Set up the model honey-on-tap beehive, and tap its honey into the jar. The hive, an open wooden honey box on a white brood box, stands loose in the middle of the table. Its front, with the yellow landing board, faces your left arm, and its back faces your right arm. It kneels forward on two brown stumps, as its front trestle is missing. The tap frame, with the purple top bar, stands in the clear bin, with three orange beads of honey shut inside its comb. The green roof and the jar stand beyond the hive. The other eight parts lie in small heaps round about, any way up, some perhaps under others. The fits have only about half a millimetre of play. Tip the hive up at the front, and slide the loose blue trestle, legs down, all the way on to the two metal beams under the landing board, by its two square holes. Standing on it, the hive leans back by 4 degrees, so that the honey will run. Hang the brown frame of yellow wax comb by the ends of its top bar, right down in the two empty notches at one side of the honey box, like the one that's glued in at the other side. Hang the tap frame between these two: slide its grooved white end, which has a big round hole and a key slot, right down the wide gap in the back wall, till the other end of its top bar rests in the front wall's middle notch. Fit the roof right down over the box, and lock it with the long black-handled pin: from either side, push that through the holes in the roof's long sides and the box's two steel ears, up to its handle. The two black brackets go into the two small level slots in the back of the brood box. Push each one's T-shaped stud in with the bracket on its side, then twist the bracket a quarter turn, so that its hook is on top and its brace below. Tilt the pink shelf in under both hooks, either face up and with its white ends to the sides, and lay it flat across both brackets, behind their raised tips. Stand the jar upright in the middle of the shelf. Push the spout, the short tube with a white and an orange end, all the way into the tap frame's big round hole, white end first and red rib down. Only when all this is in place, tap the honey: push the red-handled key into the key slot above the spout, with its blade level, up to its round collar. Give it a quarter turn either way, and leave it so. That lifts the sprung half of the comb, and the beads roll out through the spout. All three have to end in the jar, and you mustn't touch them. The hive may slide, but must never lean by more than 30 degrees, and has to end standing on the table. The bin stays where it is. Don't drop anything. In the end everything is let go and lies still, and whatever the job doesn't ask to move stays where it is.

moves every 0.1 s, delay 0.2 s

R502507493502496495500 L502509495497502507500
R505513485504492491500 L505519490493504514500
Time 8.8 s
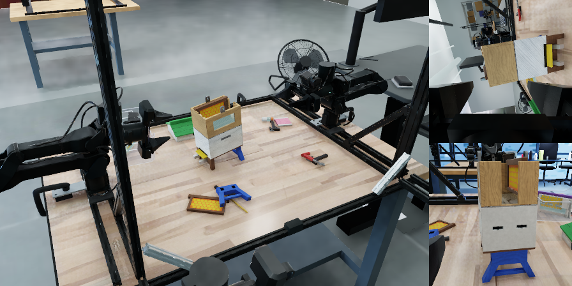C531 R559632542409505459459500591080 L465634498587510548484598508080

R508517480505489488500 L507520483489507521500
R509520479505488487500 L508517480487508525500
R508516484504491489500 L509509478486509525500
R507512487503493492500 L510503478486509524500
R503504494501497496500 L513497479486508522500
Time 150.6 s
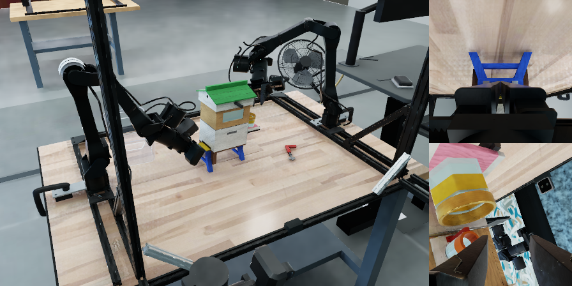C531 R538637539489551415597485479025 L487666510565564541447500585000

R515511498509473539500
R515511498509472539500
R514511498509471538505
R514513498508471537505
R514514498507470537505
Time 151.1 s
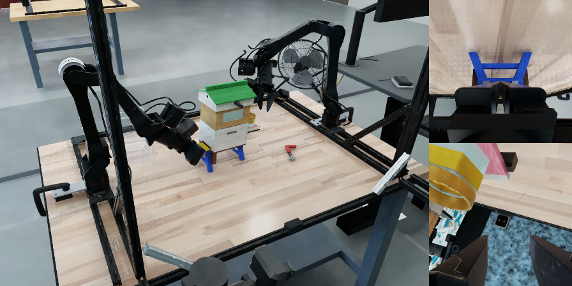C531 R545641539494557418583549528027 L487666510565564541447500585000

R513514499507470537500
R513514499507469537500
R514515499507469537500
R514515499507468536500
R513516500507467535500
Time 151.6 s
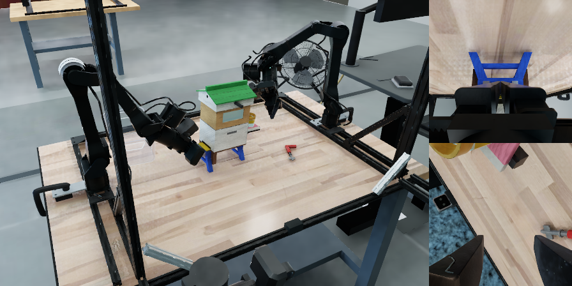C531 R552648538498563423514577562031 L487666510565564541447500585000

R513517500506467534505
R514518500505466534505
R514519500505466534505
R514519501505465534500
R514520501505465533500
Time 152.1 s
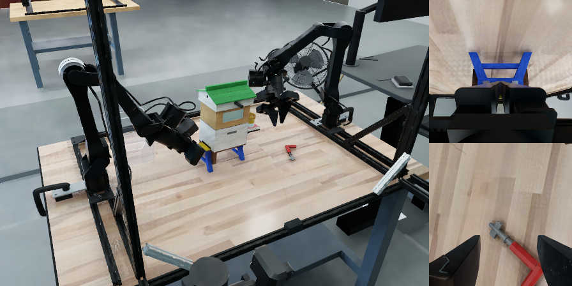C531 R559657537502570428435556552036 L487666510565564541447500585000

R514521501505465531500
R513521501504470527500
R512520501503474523500
R510518500502481516500
R508517500502486512500
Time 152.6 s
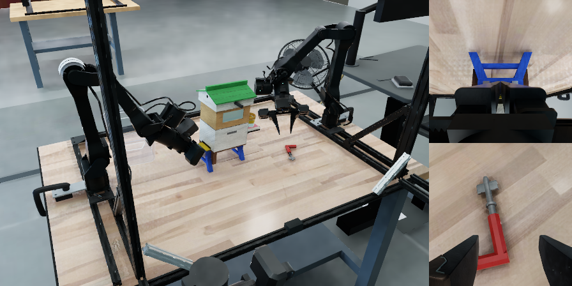C531 R566667538504575434401511506037 L487666510565564541447500585000

R505510500501493506500
R502504500
hold
hold
hold
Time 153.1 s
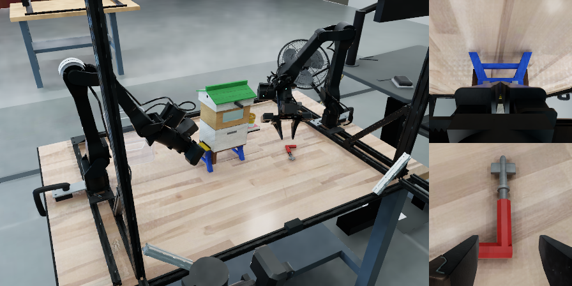C531 R568671538504577436400499494037 L487666510565564541447500585000

hold
R500505496500500500495
R500510492500500500495
R501515488500500500490
R501517487500500500493
R501514490
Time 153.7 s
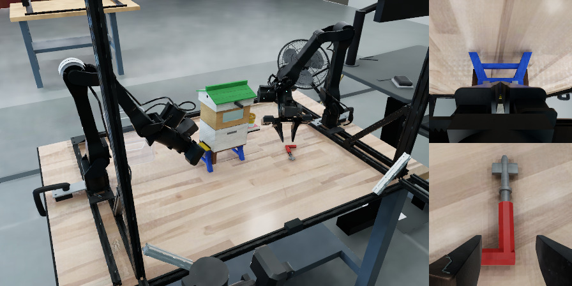C531 R568674535504577436400500494031 L487666510565564541447500585000

R501510493
R500507494
R501506495
R500503497
hold
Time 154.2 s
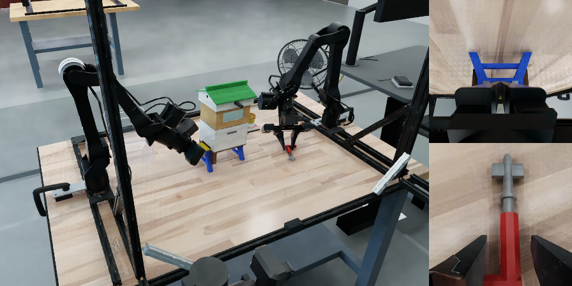C531 R569679531504577436400500494027 L487666510565564541447500585000

R500501501500500500473
R500500501500500500473
R500500501500500500486
R500500500500500500489
R500500500500500500489
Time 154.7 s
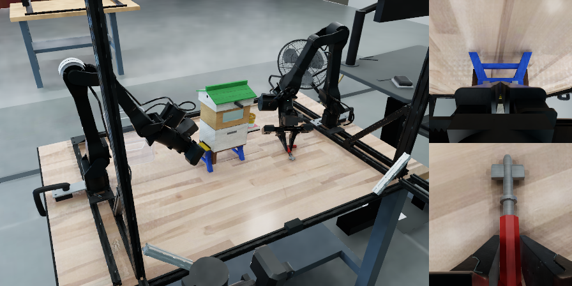C531 R569680531504577436400500494012 L487666510565564541447500585000

R500500500501500500489
hold
R500491500
R500482500
R486469501499511498490
R473460502498521496490
R467453508500531496490
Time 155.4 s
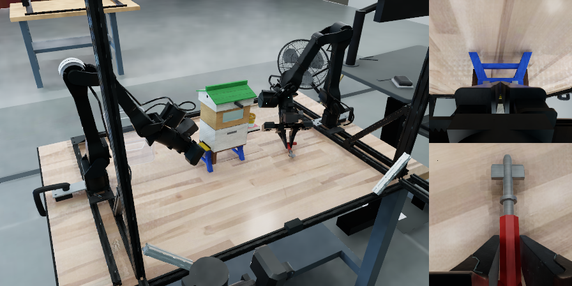C531 R567674531503577436400501497012 L487666510565564541447500585000

R469451513502536496490
R473448517502539499490
R478447519501540501490
R479446520499539504490
R478446519496537507490
